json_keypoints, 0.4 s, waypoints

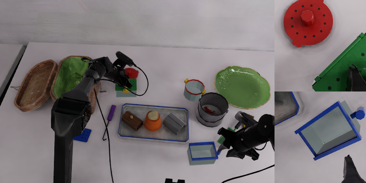R 199 -216 133, 12 32 -94, -44 -83 -34, 27. L 528 152 78, 40 -34 -85, -65 -76 -1, 18. Camera -217 56 957, 62 4 -78, 6 -100 0
{"right": {"points": [184.1, -254.4, 246.0, 209.3, -196.6, 141.2, 188.3, -236.0, 125.1]}, "left": {"points": [478.9, 192.9, 180.2, 515.2, 137.9, 78.1, 539.8, 166.6, 78.4]}}

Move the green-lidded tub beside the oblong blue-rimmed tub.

{"right": {"points": [162.0, -247.5, 267.0, 197.5, -185.8, 167.5, 193.4, -230.4, 150.0]}, "left": {"points": [478.9, 192.9, 180.2, 521.0, 144.7, 78.2, 534.0, 159.9, 78.3]}}
